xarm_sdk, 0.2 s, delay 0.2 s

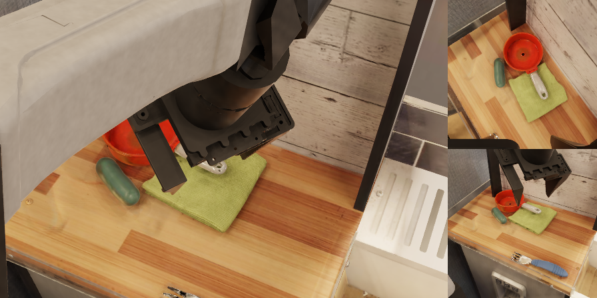R 293 -13 124, 24 39 -89, 83 -56 -2, 74. Camera -22 -168 622, 55 24 -80, 41 -91 0
arm.set_servo_cartesian([293.2, -13.3, 123.6, -178.4, -27.0, 55.1])
arm.set_gripper_position(849)

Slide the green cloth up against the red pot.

finish()
